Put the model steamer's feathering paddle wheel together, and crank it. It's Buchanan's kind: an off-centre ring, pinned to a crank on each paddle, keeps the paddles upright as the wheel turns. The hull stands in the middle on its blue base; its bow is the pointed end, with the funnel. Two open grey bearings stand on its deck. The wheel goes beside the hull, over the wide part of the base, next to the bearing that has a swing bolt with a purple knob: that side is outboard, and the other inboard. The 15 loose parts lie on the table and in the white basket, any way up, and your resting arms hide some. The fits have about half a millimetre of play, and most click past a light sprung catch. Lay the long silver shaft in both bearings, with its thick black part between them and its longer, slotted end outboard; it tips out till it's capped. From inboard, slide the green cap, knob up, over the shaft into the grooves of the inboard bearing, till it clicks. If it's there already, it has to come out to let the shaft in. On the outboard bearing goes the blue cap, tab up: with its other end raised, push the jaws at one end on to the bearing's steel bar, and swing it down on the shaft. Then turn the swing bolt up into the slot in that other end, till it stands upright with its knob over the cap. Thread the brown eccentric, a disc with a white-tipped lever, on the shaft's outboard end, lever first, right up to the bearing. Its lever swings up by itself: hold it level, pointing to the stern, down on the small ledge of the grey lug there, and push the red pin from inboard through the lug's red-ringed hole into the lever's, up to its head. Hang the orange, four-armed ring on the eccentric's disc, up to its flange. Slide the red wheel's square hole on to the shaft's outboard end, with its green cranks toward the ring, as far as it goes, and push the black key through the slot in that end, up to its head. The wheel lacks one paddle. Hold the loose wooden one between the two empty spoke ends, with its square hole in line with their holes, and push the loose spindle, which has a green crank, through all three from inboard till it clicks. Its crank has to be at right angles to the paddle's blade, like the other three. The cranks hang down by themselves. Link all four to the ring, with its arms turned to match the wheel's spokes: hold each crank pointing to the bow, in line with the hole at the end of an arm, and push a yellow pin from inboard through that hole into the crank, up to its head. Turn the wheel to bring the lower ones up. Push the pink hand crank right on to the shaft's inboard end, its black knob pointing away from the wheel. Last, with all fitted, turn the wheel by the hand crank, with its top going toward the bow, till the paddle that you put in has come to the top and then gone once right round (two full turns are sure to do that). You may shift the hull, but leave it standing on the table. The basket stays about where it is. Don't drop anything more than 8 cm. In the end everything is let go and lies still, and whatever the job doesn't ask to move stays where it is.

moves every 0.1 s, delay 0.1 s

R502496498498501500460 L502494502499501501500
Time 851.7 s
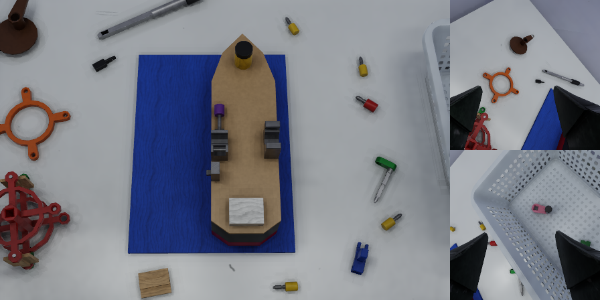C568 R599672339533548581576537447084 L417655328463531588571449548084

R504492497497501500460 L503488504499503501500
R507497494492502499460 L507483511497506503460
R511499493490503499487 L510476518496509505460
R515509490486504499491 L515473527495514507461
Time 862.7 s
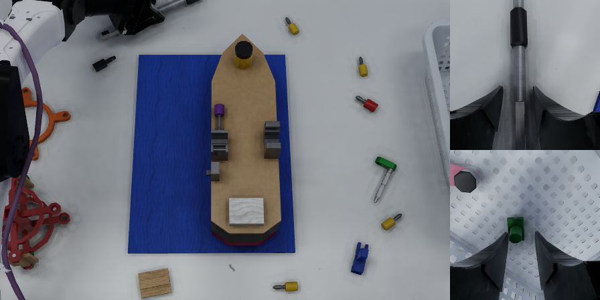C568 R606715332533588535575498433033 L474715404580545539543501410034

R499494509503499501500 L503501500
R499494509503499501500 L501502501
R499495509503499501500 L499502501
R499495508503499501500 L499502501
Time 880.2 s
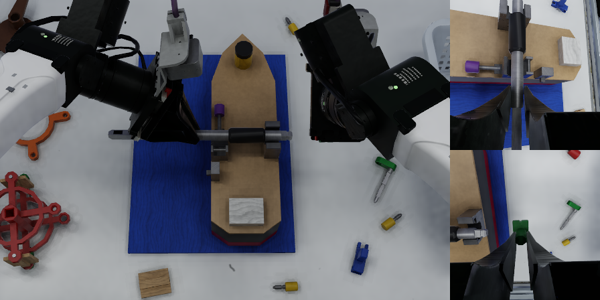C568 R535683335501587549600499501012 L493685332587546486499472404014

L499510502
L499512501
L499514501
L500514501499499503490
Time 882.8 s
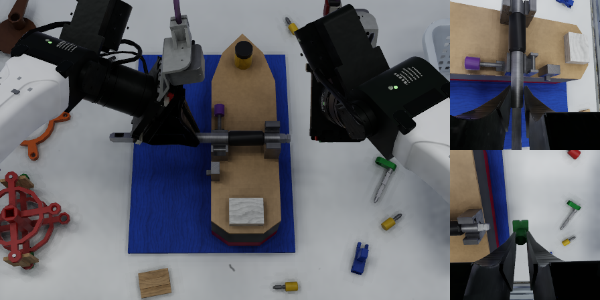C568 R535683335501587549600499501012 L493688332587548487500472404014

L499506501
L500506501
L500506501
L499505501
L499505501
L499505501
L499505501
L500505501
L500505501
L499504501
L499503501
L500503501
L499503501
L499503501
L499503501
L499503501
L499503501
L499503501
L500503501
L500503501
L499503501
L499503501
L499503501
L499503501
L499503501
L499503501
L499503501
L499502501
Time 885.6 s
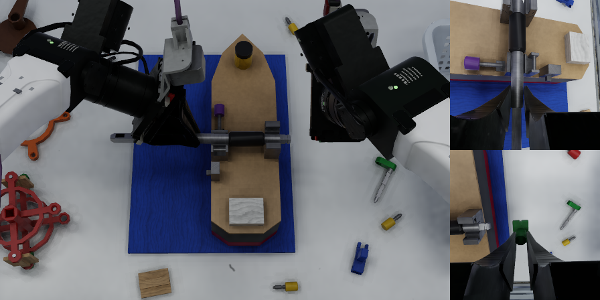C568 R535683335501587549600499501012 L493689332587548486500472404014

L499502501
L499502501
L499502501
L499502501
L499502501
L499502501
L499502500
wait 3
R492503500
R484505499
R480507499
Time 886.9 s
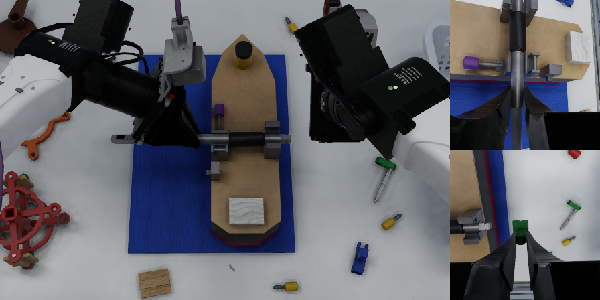C568 R535683335500587549600499502012 L494689332587548486500471404014

R479509501500500499490
R483507504
R485503507
R486499508502503500490
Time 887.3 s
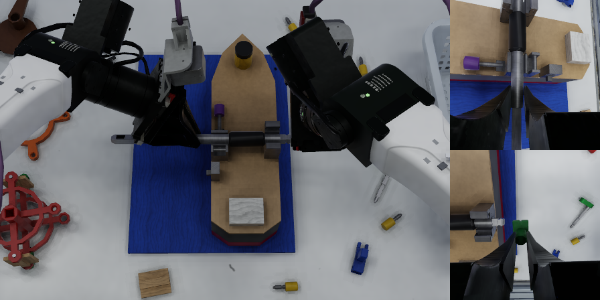C568 R529686333500588547600498504012 L494689332587548486500471404014

R487496508503503501490
R489497507502503500490
R490499506502503500490
R489499507
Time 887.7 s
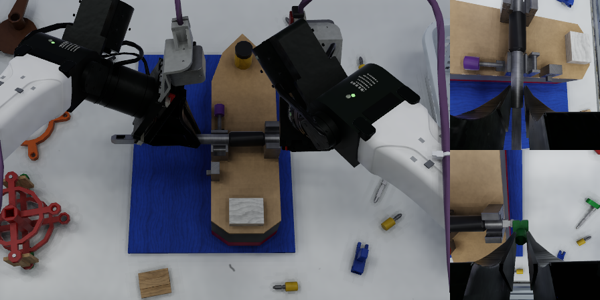C568 R526686333500588548600498504012 L494690332587548486500471404014

R492500506
R493499506
R495498506
R496497506
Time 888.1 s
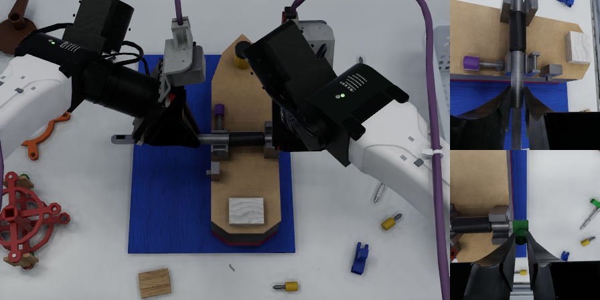C568 R524686333500588548600498503012 L494690332587548486500471404014

R497498506
R497498506
R498499505
R498499506
R498499505
R498498505
R498499505
R498499505
R498499505
R498499505
R498499505
R498499505
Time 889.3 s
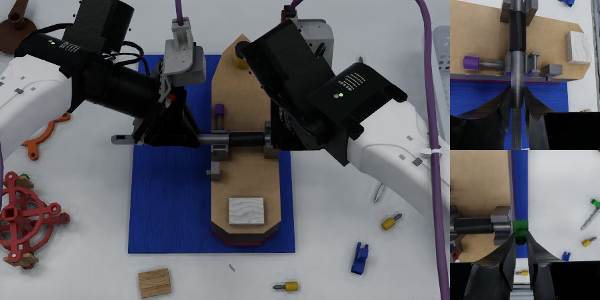C568 R523686334501587549600498502012 L494690332586548486500472404014

R499499503
hold
hold
hold
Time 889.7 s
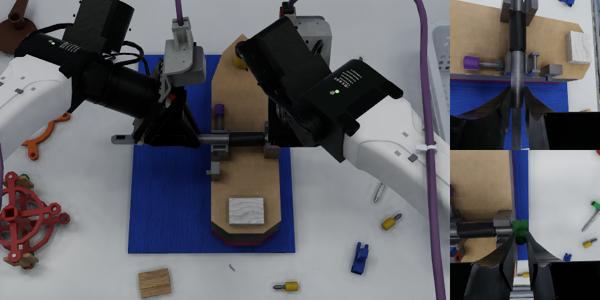C568 R523686335501587549600498501012 L494690332586548486500472404014

R499499500
R497498500
R495499499
R495500498
R495501498498499500490
R494501498
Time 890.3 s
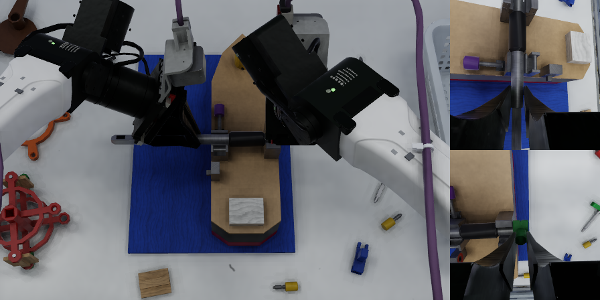C568 R522685336502587550600497501012 L494690332586548486500472404014

R494501497
R494501498
R494501498
R494501498
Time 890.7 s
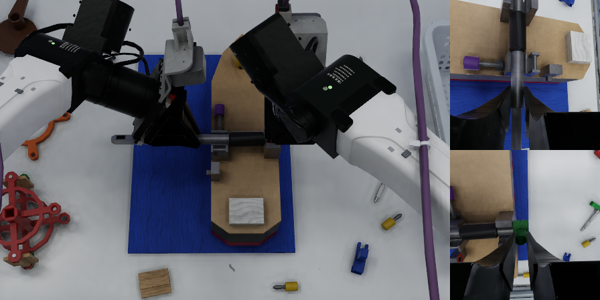C568 R522685336503587549600496501012 L494690332586548486500472404014

R494501497
R494501497
R494501498
R494501498
R494501498
R494501497
R494501497
R494501498
R494501498
R494501498
R494501497
R494501498
R494501498
R494501498
R494501498
R494501498
R495501498
R495500498
R495500498
R495500498
R495500498
R495500498
R496500498
R496500498
R495500497
R494501496
R495501496
R495501496500499502490
R495501496
R495501496
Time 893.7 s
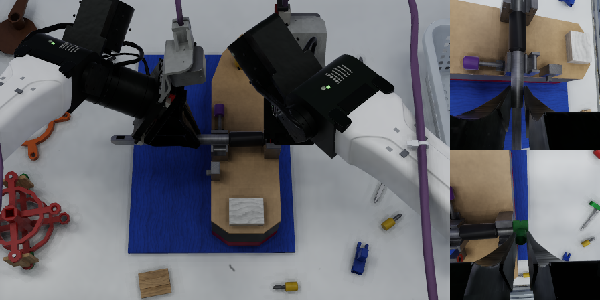C568 R522685336504587549600495501012 L494690332586548486500472404014

R495501496
R495501496
R496501496
R496501496
R496501496
R496501496500499503490
R496501496500499503490
R496500497500499503490
R503498500
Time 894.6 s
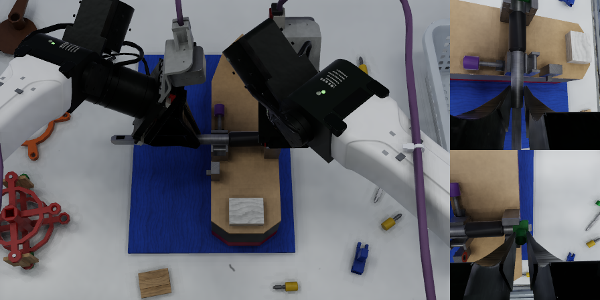C568 R519686335501587549600498502012 L494690332586548486500472404014

R511498500
R513498500500501497490
R513498500500501497490
R509499500499501497490
R506499500499501497490
R504499500499501497490
R501499501499502497490
R498499501499501497490
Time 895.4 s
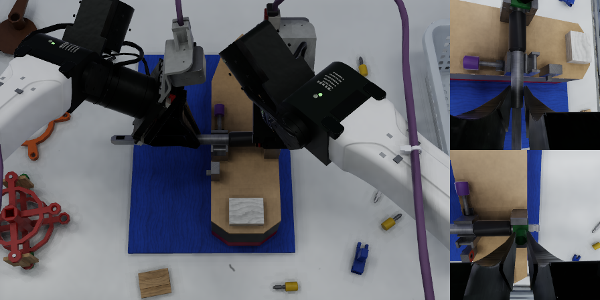C568 R518686335499587550600500502012 L494690332586548486500472404014

R498499501499501497490
R498499501
R498499501
R498499501
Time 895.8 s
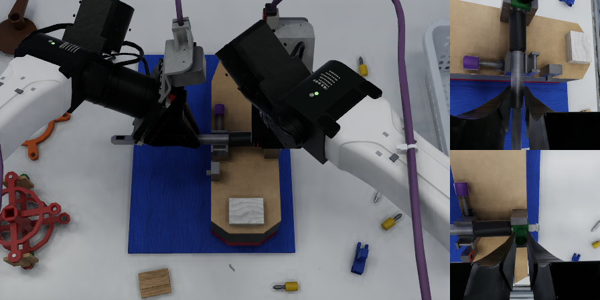C568 R518686335500587550600499502012 L494690332586548486500472404014

R498499501
hold
hold
hold
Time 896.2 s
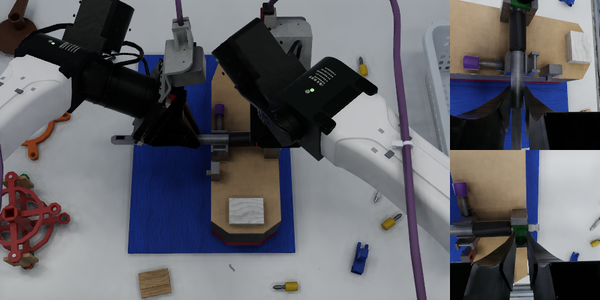C568 R518686335502587549600497502012 L494690332586548486500472404014

hold
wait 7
R499499501501500500516 L500500501500500500516
R499499501501500500516 L500500501500500500516
R499499501501500500515 L500499501500500500515
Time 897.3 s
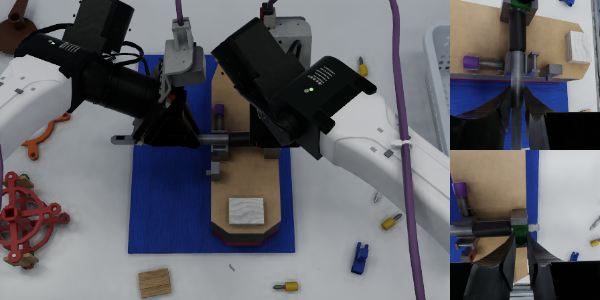C568 R516686334500587549600498502026 L492691333585551488503472404027

R505501503 L504495499500502497500
R506501503 L507493498500503495500
R506501503 L508492498500503494500
R506501503 L509491498501504493500
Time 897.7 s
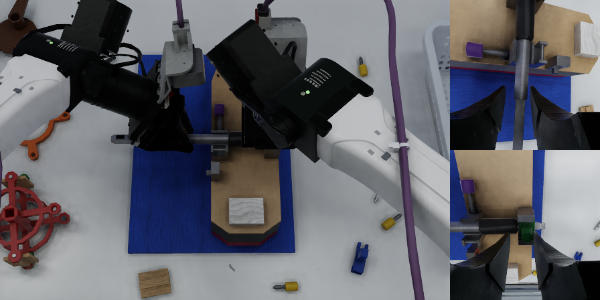C568 R516686334500587549600498502028 L491692333583554489505472404028

R507494499 L506484501501503493500
R507488495500501498500 L503477503501503493500
R507481492 L502471505501503493500
R507475488 L502464508502503492500
R509472486 L504462508504504491500
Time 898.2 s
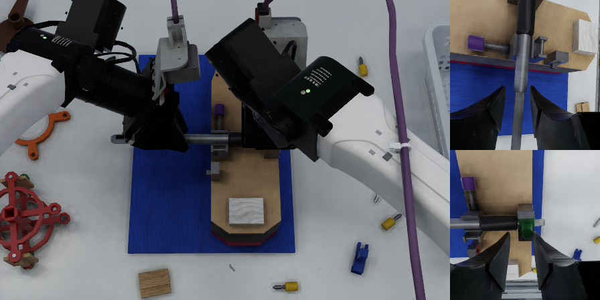C568 R515684333500588548600498502028 L489690334583555489507469405028

R511469483 L504463505503504491500
R526473481499503495500 L504466502503503491500
R535473481498504494500 L504466502503503490500
R542476481498506494500 L503465502505501489500
